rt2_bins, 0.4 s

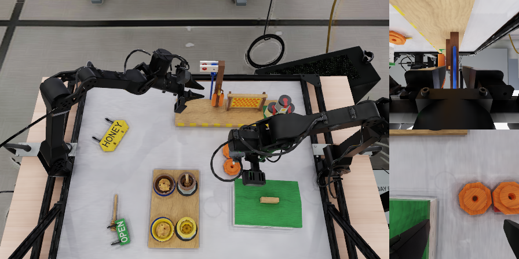R -17 -148 127, 0 24 -97, 100 -1 0, 67. L 247 -22 113, -1 -91 -42, 100 -1 0, 29. Camera -314 8 1000, 43 -1 -90, 0 -100 1

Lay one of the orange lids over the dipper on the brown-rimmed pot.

0 184 132 91 131 128 135 37 128 128 128 128 128 128 166
